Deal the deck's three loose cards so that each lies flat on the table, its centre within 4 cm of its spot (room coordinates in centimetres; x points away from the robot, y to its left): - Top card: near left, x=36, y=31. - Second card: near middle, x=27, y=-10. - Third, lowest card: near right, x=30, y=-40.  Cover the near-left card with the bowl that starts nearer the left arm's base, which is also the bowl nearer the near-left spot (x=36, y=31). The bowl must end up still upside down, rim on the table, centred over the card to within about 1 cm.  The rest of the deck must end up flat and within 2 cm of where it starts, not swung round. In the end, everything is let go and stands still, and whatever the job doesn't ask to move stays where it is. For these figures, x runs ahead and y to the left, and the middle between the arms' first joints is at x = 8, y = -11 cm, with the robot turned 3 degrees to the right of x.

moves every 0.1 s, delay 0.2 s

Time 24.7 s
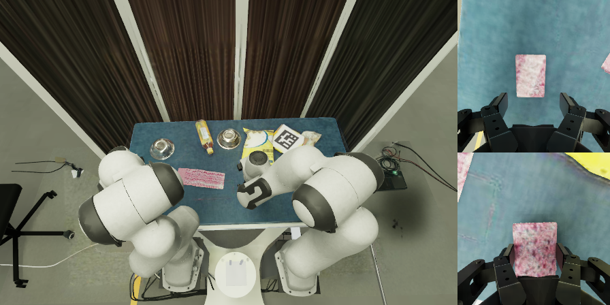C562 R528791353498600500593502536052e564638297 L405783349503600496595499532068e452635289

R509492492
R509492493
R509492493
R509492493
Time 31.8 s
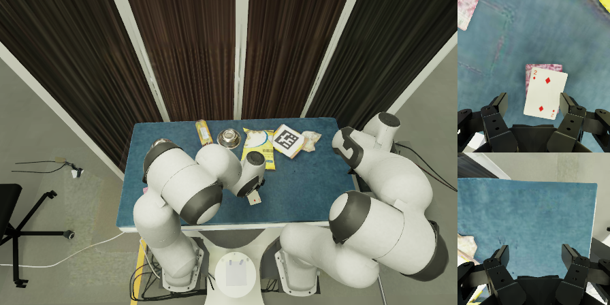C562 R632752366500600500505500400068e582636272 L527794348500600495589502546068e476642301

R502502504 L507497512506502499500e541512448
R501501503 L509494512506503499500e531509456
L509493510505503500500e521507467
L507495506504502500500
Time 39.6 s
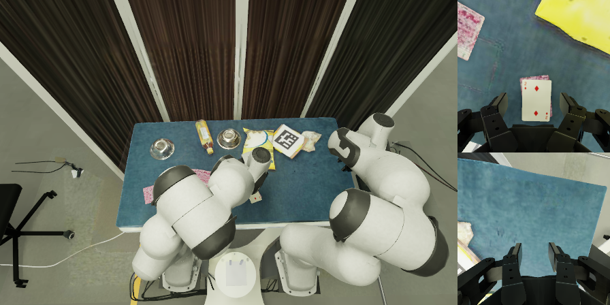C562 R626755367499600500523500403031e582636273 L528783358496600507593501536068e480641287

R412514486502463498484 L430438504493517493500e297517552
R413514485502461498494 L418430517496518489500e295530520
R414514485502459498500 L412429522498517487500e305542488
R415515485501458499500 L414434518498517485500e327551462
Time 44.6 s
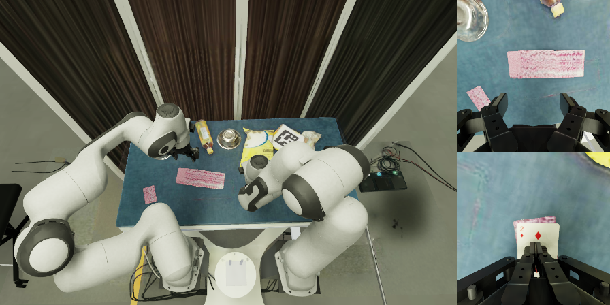C562 R531799353499600500593500538001e560641304 L455745370500600500599500485068e391663270

R528508492
R536508488497500499499
R542508484494500497499
R547508480491500496499
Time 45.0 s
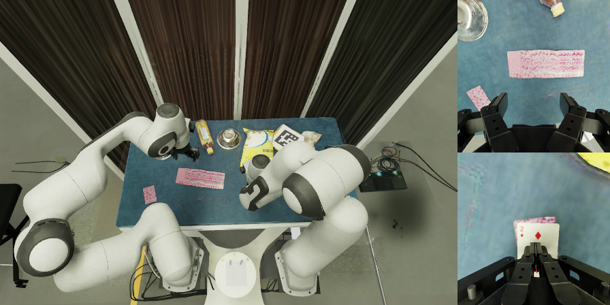C562 R533799354499600501592501538001e560641304 L455745370500600500599500485068e391663270

R548507476488500496499
R550507474487500495499
R548507474487500496499
R545507473488500496499
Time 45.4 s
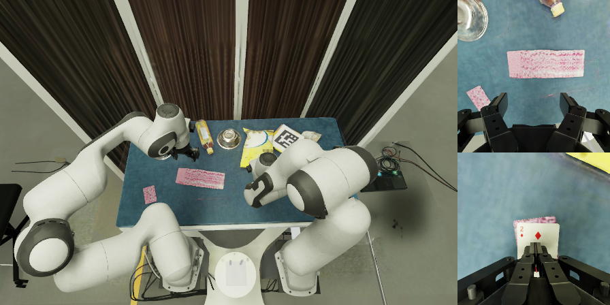C562 R541799354500600498592501538001e563640304 L455745370500600500599500485068e391663270

R538507474489500497499
R533507475490500497499
R526507476492500498499
R522507477493500498499
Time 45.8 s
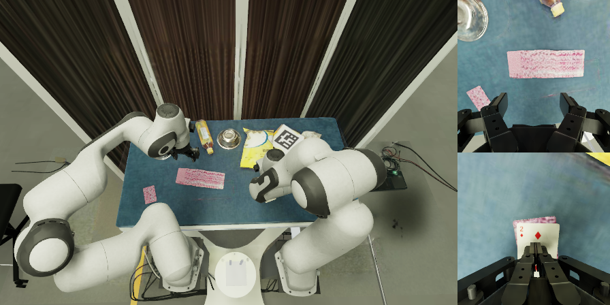C562 R549799353502600492593502538001e566640303 L455745370500600500599500485068e391663270

R518507478493500498499
R517507478494500498499
R517507479494500498499
R516507479494500498499
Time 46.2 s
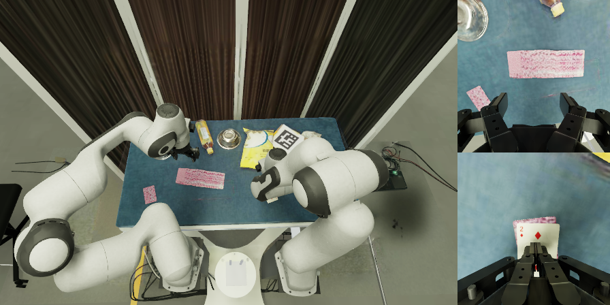C562 R551799353502599490592502538001e567639303 L455745370500600500599500485068e391663270

R516507479494500498499
R516507479494500498499
R516507479494500498499
R516507479494500498499
R516507479494500498499
R516507479494500498499
R516507479494500498499
R500500500500500500499
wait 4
R500495500502498500540
R500490500503496500540
R498490506506493501540
R497490511508491501540
R497492512508492501538
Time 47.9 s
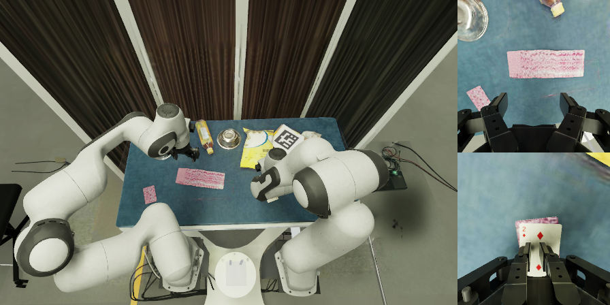C562 R551798353502600491592502539018e567639303 L455745370500600500599500485068e391663270

R497494511507493501529
R499496506504495500520
R500497501503497500511
R501498499
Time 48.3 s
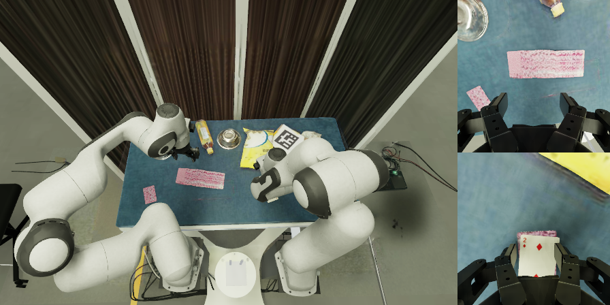C562 R549797357501600497590501544050e567639303 L455745370500600500599500485068e391663270

R502498498
R502498497
R502498497
R502498497
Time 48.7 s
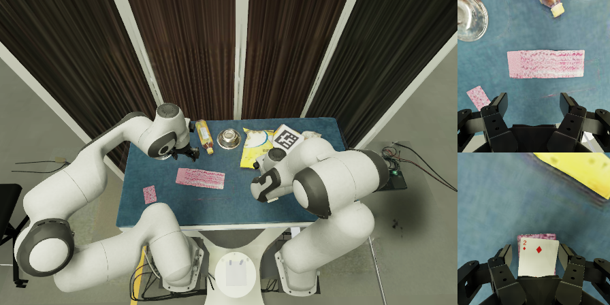C562 R549797358500600499589500546061e567639303 L455745370500600500599500485068e391663270

R502498497
R502498497
R502499497
R502498497
R502498498
R502498499
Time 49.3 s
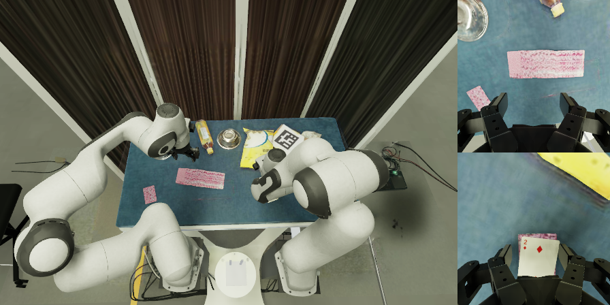C562 R549797358500600500588500548061e567639303 L455745370500600500599500485068e391663270

R502497500
R502497500
R503501500
R504504500
R505507500
R505509500
R505510500
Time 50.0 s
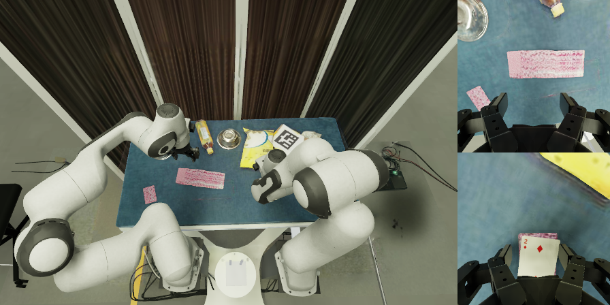C562 R549797358500600500588500548061e567639303 L455745370500600500599500485068e391663270

R504510501
R504509501
R503509501
R503507502
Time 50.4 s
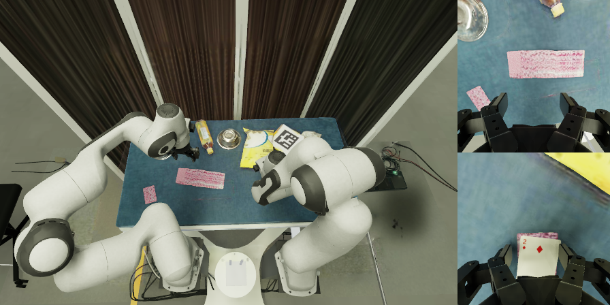C562 R549799357500600500588499548061e566640305 L455745370500600500599500485068e391663270

R502505502
R502503503
R502502503
R502502503
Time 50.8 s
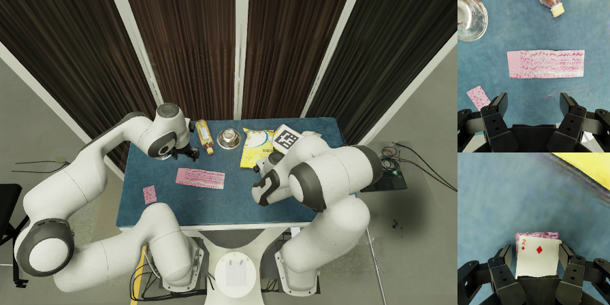C562 R550800357501600500588499548061e565641307 L455745370500600500599500485068e391663270

R502502503
R502502503
R501502503
R500502502
R499502502
R499502502
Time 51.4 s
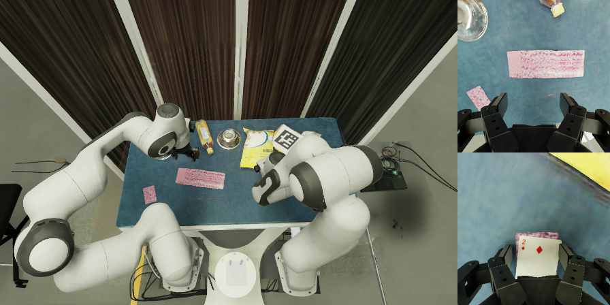C562 R550800357501600500588499547061e566641307 L455745370500600500599500485068e391663270

R499502502
R499502502
R499502502
R499502501
R499502501
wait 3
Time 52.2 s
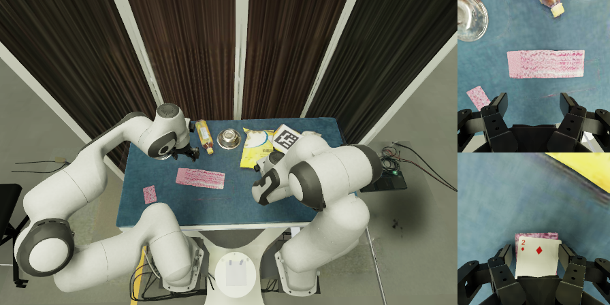C562 R550801358500600500588499547061e565641308 L455745370500600500599500485068e391663270

hold
hold
R500499499
R500496499
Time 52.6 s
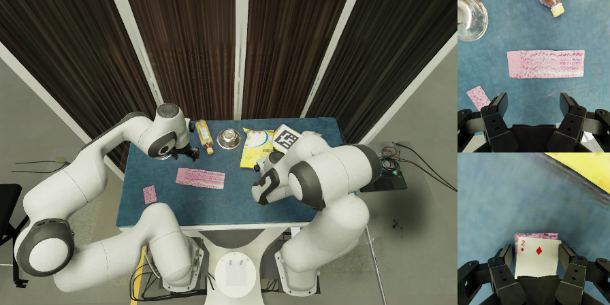C562 R550801358500600500588499547061e565641308 L455745370500600500599500485068e391663270

R500494499499501500500
R500492499499502500500
R502491499499506500500
R504490499499510501500
R506490499499512501500
R507490498499513501500
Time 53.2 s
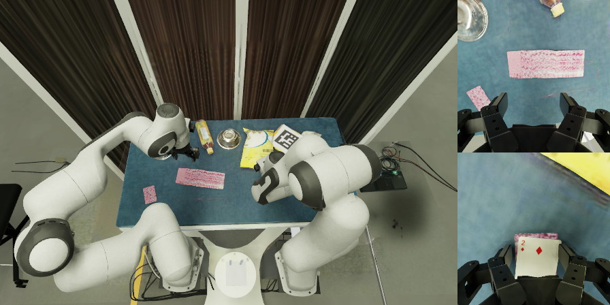C562 R550801358500600500589500545061e565641308 L455745370500600500599500485068e391663270

R505491497498510500500
R502491496499507500500
R499491496499505500500
R499491496499504500500
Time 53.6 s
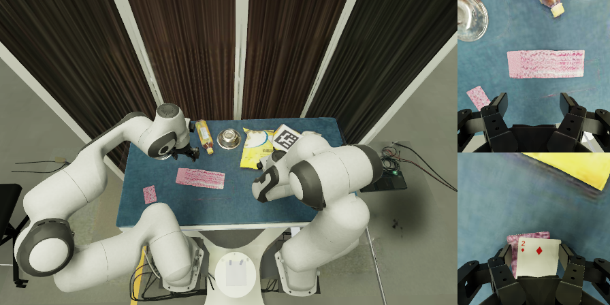C562 R552801359500600500593500537061e566641308 L455745370500600500599500485068e391663270

R499491496499503500500
R499491496499503500500
R499491496499503500500
R499491496499503500500
R499491496499503500500
R499491496499503500500
R499491497
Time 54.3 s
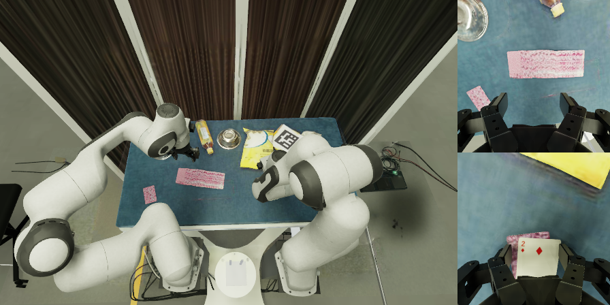C562 R552801359500600500593500536061e566641308 L455745370500600500599500485068e391663270

R499492498
R500495498
R500497497
R501499496
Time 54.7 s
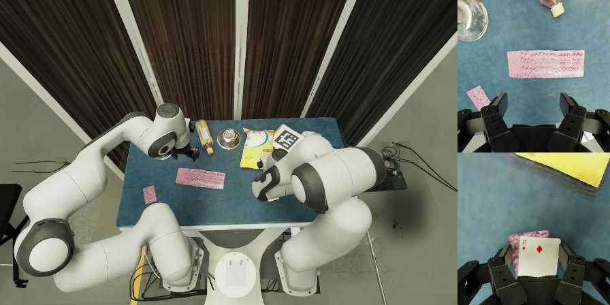C562 R552799359499600499594501534061e567640306 L455745370500600500599500485068e391663270

R501499496
R501500496
R501499496
R501499496
R501499496
R501499496
R501499496
R501499496
R501499497
hold
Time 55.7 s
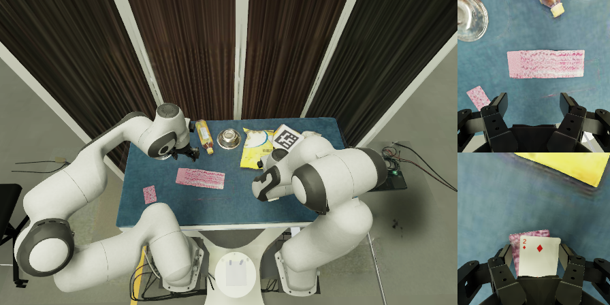C562 R552798359499600499594501533061e567640305 L455745370500600500599500485068e391663270

hold
hold
L500500499e501499499
L500500496499501500500e503497498
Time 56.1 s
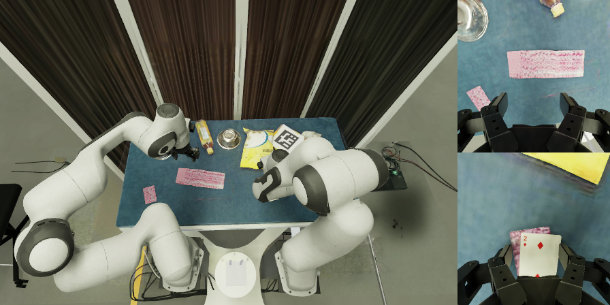C562 R552798358499600499594501534061e567640304 L455745370500600500599500485068e391663270

L499500492497501500500e507493496
L499500487494502500500e512489493
L498500480491502500500e518483490
L497500476489503500500e525477487
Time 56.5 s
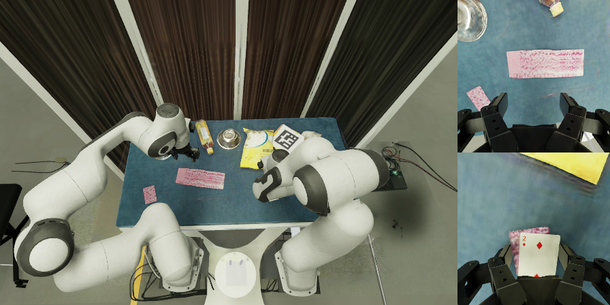C562 R552798358500600499594501534061e567640304 L455745370500600500599499484068e391663270

L498499472488503500500e532472484
L499500469486504499500e538469484
L502502466484504498500e543466486
L505504463482505496500e548465489
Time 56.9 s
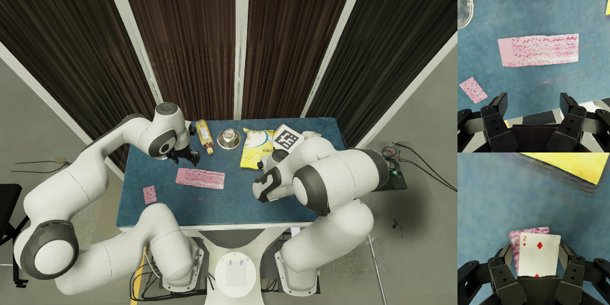C562 R552798358500600499594501534061e567640304 L456745364503599491598495480068e394660268

L509506462481505495500e552465493
L514507461480504492500e556465496
L518509462480504490500e559466501
L523510463480503487500e560468506
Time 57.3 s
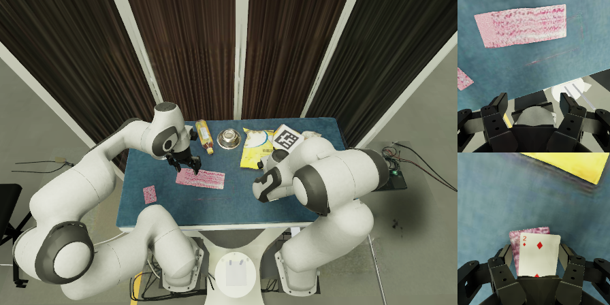C562 R552798358500600499594501534061e567640304 L460744353510596472596483476068e406651265

L527512465480502484500e561470512
L532513468480500481500e561473518
L535513473481499479500e559477525
L538513478483497476500e557480531
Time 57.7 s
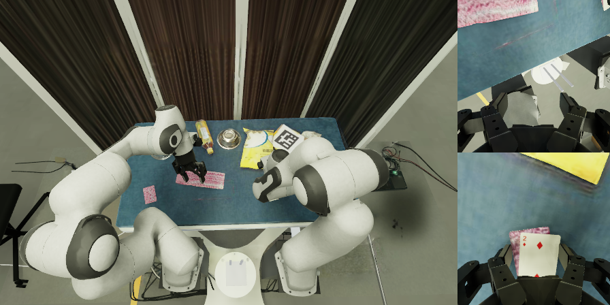C562 R552798358500600499594501534061e567640304 L469745343524586455590463477068e421643267

L541513484485495474500e554484536
L542513490486492472500e550488541
L543513497488490471500e545492546
L542513504491487470500e539496549
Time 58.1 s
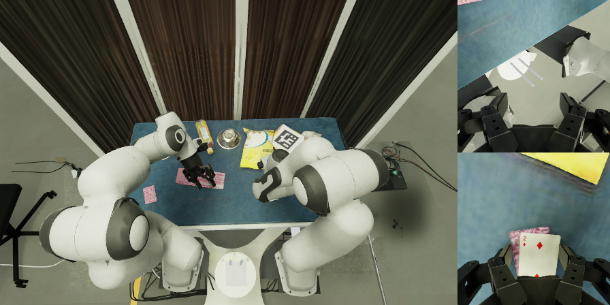C562 R552798358500600499594501534061e567640304 L482747337546569444577438486068e435637274

L540512510493485470500e534499551
L538512515496483470500e528503552
L534511521498482471500e521506553
L531511525499480473500e515508552
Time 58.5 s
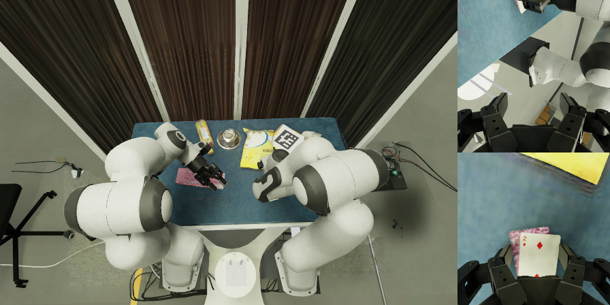C562 R552798358500600499594501534061e567640304 L496749340571547448555416499068e445636287

L526511528501479474500e510510551
L522511531502478477500e506512548
L517511532503478479500e502513545
L513510531503478481500e499514542
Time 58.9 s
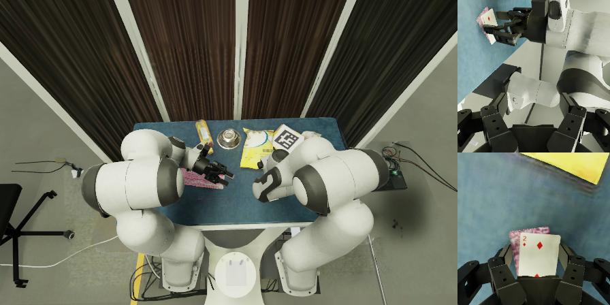C562 R552798358500600499594501534061e567640304 L505751348590526464529405504068e450637300

L509509530503479483500e495514538
L506509528503480486500e494513534
L503508525503482488500e493512529
L501507520502485490500e493511524
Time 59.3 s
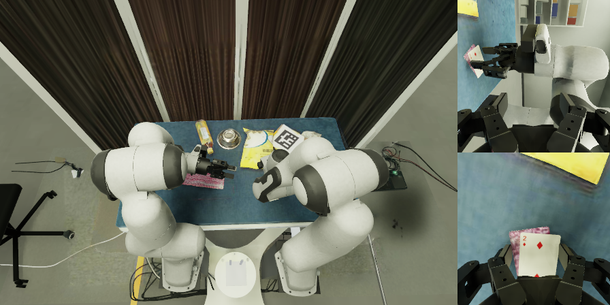C562 R552798358500600499594501534061e567640304 L510753358598511485511401502068e450640311

L500505515501488492500e493509519
L500504510500491494500e494507514
L500503506500494496500e495505509
L500502503499496497500
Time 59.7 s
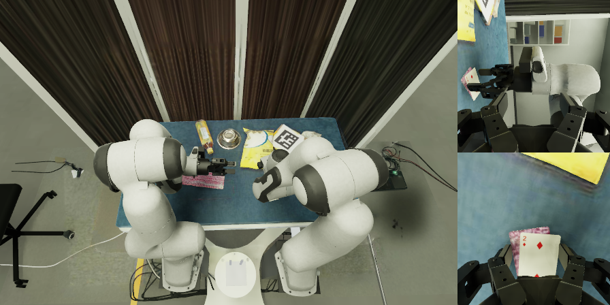C562 R552798358500600499594501534061e567640304 L510754364600503498503400499068e448643317

L499501501499497498500
L499501501498497498500
L499501501498497498500
R502501500500503500500 L499501500498498498500
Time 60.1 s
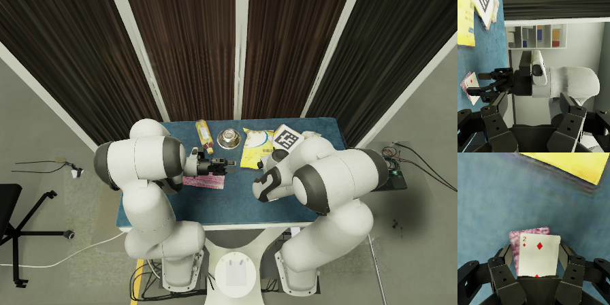C562 R552798358500600499594501534061e567640304 L510755365600502500502400498068e448644318

R504501499500507500500 L500501500498498498500
R505502499500508500500 L500501500498498498500
R506503498500509500500 L499501500498498498500
R504504498500506500500 L499501500498498498500
R502505498500504500500 L499501500498498498500
R501506499 L499501500498498498500
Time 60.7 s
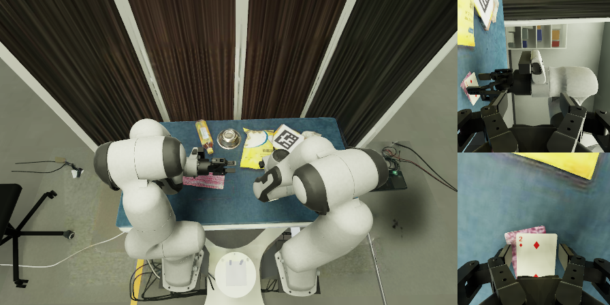C562 R553799358500600499596500527061e567640305 L510755365600502500502400498068e448644318

R501506499 L499501500498498498500
R500506500 L499501500499498498500
R500506500
R499505501
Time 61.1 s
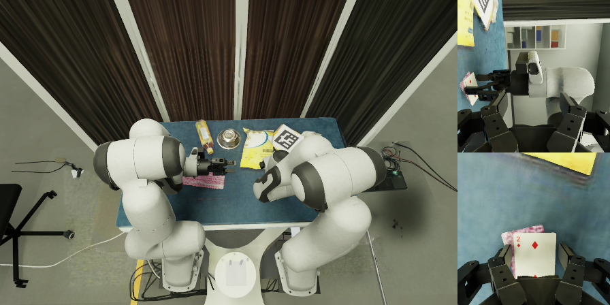C562 R554800357500600499597500526061e567641306 L510755365600501501501400499068e447644318

R499504501
R499504500
R499504500
R499504499
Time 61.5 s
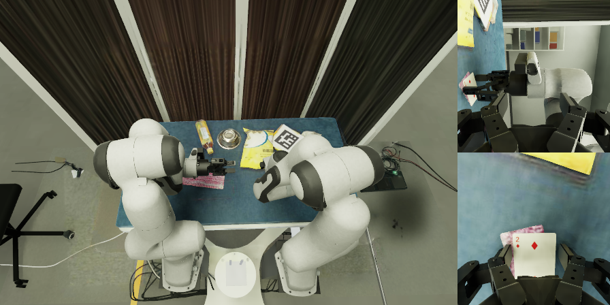C562 R554801358500600499597500525061e566641307 L510755366600500502500400500068e447644319

R499504499
R499504499
R499503499
R499503499
R499503499
R499503499
R499503499
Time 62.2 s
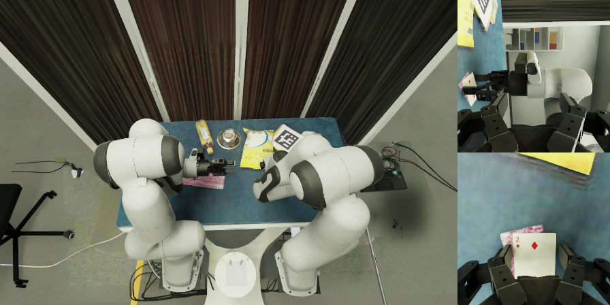C562 R554801358500600499597500525061e566641307 L510755365600499502499400499068e447644319

R499503499
R500503499
R500502499
R500503499
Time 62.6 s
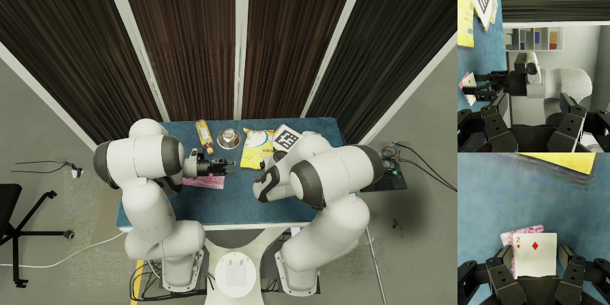C562 R554801358500600499597500524061e566641308 L510755365600499502499400499068e447644319

R500503499
R500503499
R500503499
R500501499
R500500499
R500499499500498500485
R500499499500498500485
R501498498500498500489
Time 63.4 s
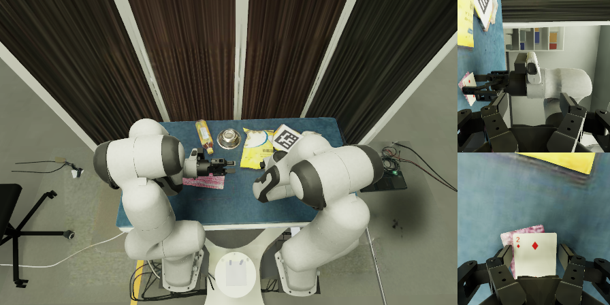C562 R554801358500600499597500523059e566641308 L510755365600499502499400499068e447644319

R501497495499498500494e502498494
R501497495499498500494
R501496495499498500494
R501493495
R501489495
R501478495
R501468495
R501454496
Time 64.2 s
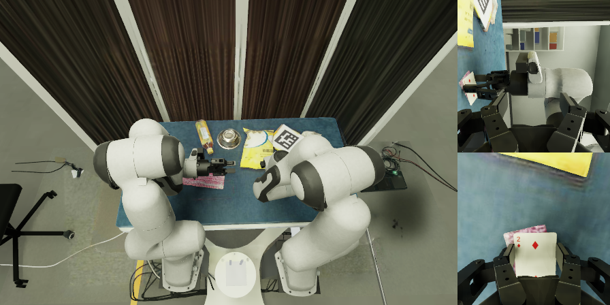C562 R554800358499600500597501523052e567641306 L510755365600499502499400499068e447644319

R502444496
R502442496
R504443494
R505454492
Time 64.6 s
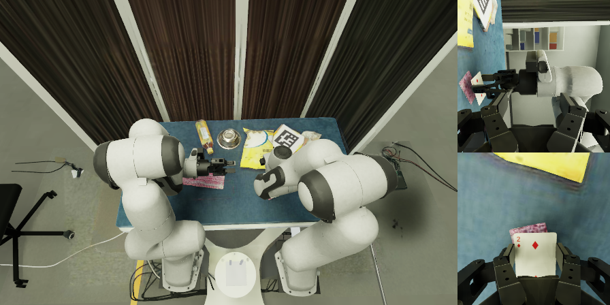C562 R553792359499600498597501525052e570638298 L510755365600499502499400499068e447644319

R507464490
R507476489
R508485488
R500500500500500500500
